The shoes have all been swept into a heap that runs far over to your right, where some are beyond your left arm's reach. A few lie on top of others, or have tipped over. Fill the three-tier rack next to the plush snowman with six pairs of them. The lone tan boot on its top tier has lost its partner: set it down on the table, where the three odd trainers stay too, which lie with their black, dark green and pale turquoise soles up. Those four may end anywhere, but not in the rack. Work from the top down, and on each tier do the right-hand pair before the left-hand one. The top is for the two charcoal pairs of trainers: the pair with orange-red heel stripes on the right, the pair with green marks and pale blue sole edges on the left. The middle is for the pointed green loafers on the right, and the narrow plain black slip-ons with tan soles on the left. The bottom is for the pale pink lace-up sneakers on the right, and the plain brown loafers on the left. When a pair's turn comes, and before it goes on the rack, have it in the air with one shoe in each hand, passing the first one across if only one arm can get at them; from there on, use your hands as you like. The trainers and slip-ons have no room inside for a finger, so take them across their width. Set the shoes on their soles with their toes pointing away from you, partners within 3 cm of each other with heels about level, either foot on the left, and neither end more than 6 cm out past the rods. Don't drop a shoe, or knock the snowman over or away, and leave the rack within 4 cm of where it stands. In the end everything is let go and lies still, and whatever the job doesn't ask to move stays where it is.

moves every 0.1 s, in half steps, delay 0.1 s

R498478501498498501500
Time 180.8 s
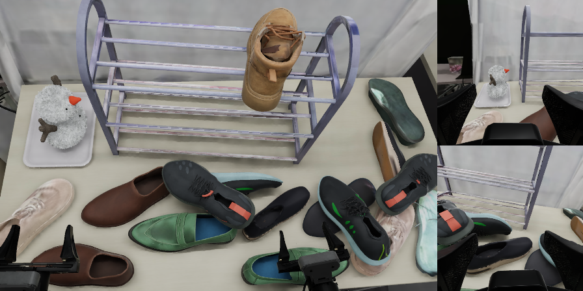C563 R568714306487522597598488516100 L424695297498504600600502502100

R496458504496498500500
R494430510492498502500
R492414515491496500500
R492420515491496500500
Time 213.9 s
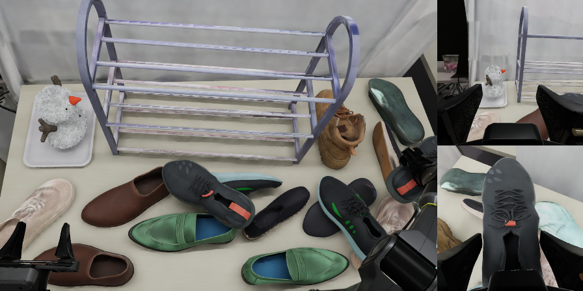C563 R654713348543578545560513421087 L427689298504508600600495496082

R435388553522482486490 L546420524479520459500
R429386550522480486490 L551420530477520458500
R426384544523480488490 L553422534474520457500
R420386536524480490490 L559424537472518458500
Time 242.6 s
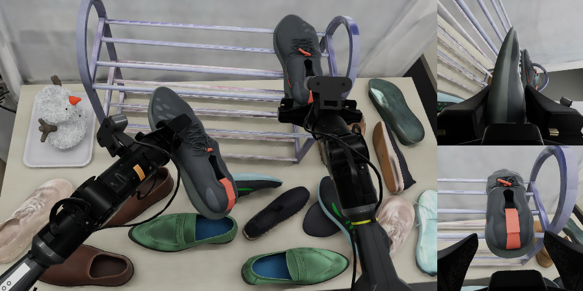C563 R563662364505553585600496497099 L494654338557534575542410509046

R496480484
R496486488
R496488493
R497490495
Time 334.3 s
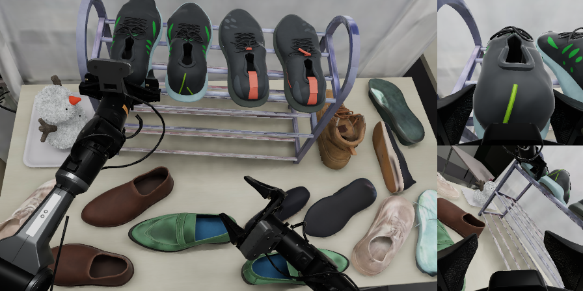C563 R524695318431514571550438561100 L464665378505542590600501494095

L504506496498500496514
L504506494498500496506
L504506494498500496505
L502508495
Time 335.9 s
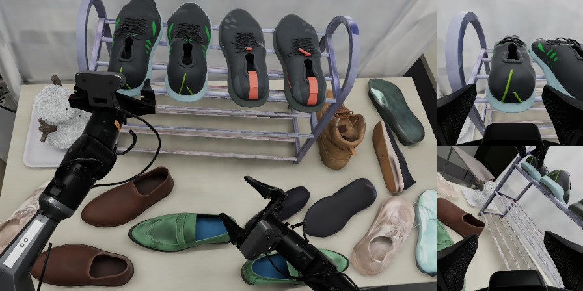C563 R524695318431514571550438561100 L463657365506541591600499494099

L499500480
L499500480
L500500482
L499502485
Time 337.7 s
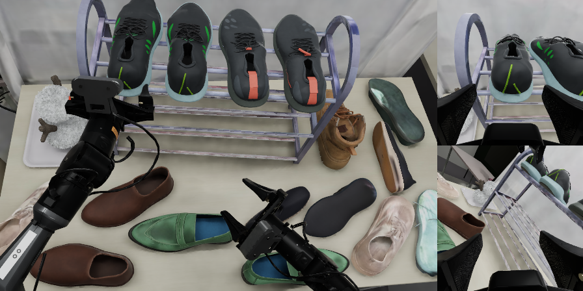C563 R524696319432515571549437560067 L462656361505542590600499494099

R531538520489514470473
R537544519488516463486
R540546518485516463500
R544548511484514459500
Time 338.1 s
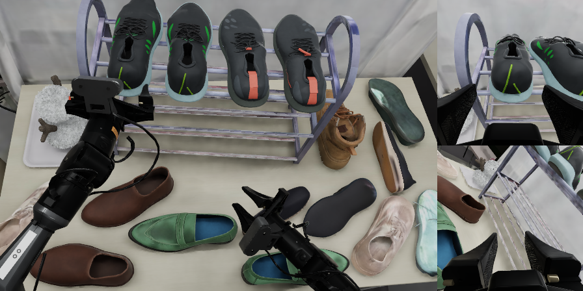C563 R530703321442532575543434561041 L462656361505542590600499494099

R544548507481514458500
R547548499478510457500
R547548492476508456500
R545548482474504457500
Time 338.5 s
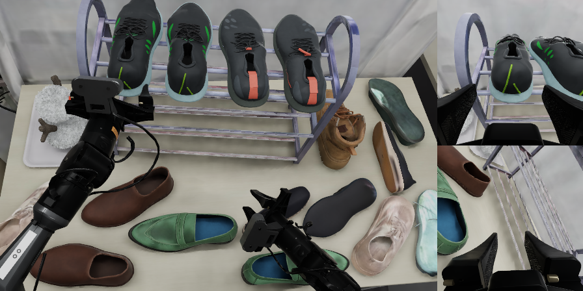C563 R538712321456552574531432566041 L462656361505542590600499494099

R544546476471502461500
R542542468471500461500
R542540463469498462500
R541538457469498464500
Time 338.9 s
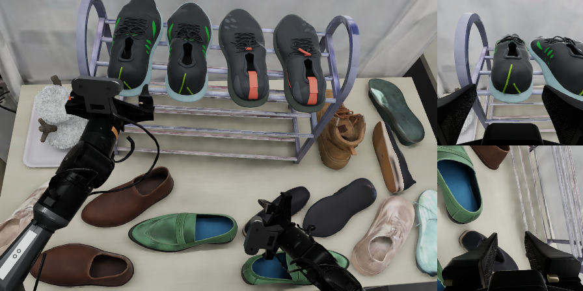C563 R546720315470571564517438577041 L462656361505542590600499494099

R541534452467496465500
R536530448466494468500
R534526447467492470500
R531522446469492473500
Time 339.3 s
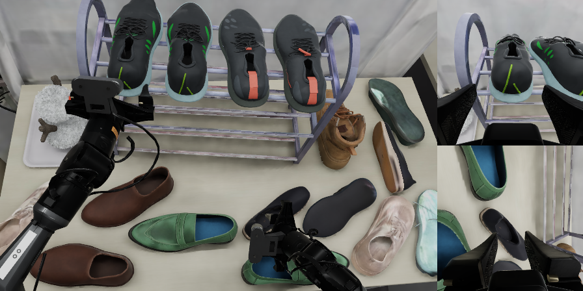C563 R552726307482586549505452587041 L462656361505542590600499494099

R531518446469492475500
R522510464480494483500
R518506469481494485500
R516506470482494487500
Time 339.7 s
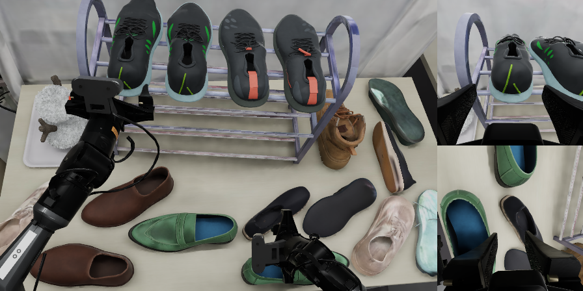C563 R556729299489592537498463593041 L462656361505542590600499494099

R515506468482494487500
R513504473486494489500
R512500478487496491500
R511500481488496490500
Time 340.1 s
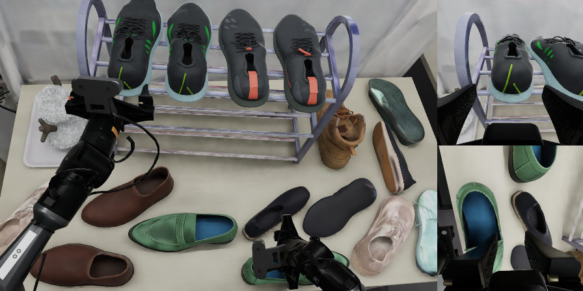C563 R558730295493596529493471595041 L462656361505542590600499494099

R511500481488496490500
R511500481489496492500
R511498481489496492500
R509498482489496492500
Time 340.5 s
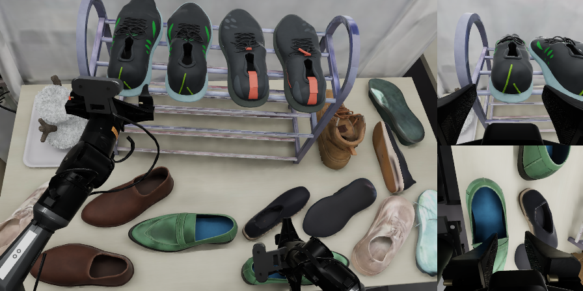C563 R559730292495597524490476596041 L462656361505542590600499494099

R507496487493498495500
R505496493496500496500
R503496496
R503496496
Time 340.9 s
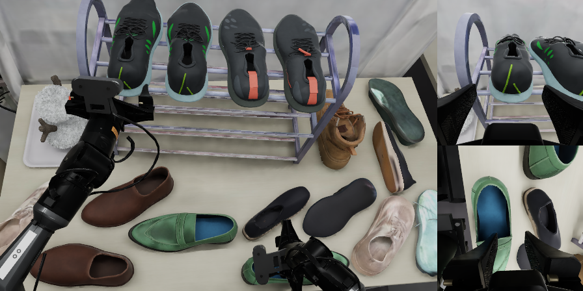C563 R559731291496597522489478597041 L462656361505542590600499494099

R504496498
R504496498
R504496498
hold
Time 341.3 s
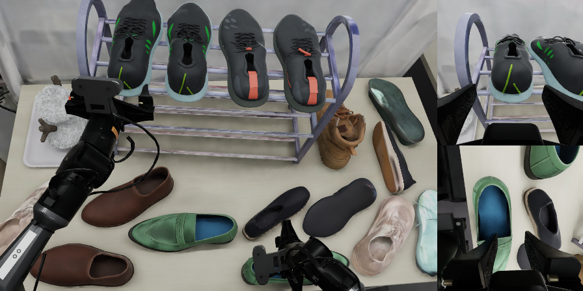C563 R560730291497598521489479597041 L462656361505542590600499494099

hold
hold
hold
R500516504
R497530508
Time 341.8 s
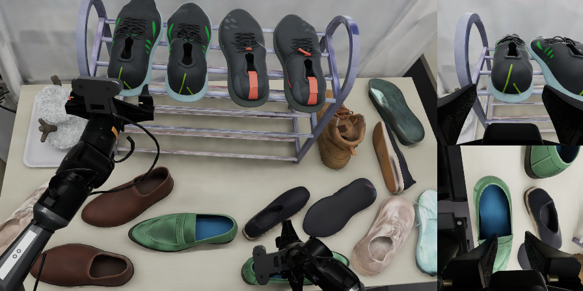C563 R560730290498598521489479597041 L462656361505542590600499494099

R497546508
R498554510
R501556511
R502556513
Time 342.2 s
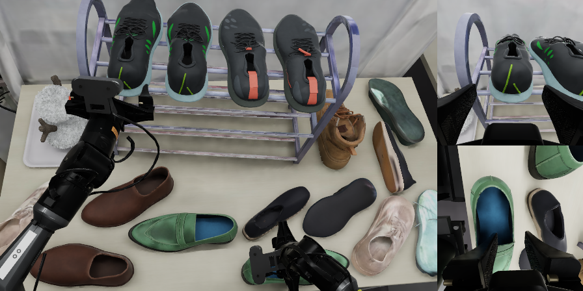C563 R559737291498598519489481597041 L462656361505542590600499494099

R502554513
R504550512501498502500
R504544512
R505540509
